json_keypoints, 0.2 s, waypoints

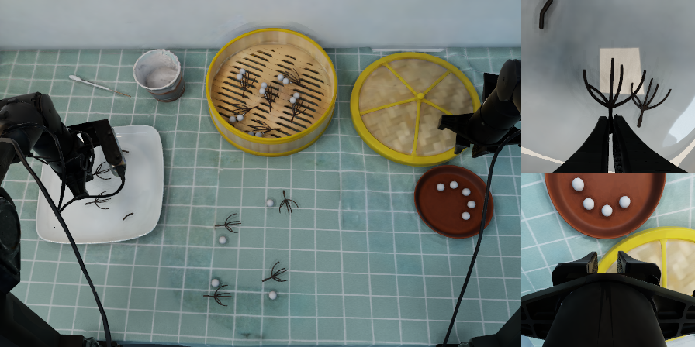R 374 -346 67, 1 0 -100, 25 97 1, 24. L 322 347 63, 1 1 -100, -91 -42 -1, 2. Camera -1 0 855, 38 3 -92, 1 -100 -3
{"right": {"points": [373.0, -347.0, 186.9, 368.4, -367.8, 66.7, 379.6, -325.1, 67.0]}, "left": {"points": [320.9, 345.9, 183.4, 312.0, 342.0, 63.3, 331.8, 351.2, 63.6]}}

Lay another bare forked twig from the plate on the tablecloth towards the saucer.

{"right": {"points": [373.0, -347.0, 186.9, 368.4, -367.9, 66.7, 379.7, -325.0, 67.0]}, "left": {"points": [307.9, 301.2, 181.7, 299.2, 297.6, 61.6, 317.9, 306.1, 61.8]}}
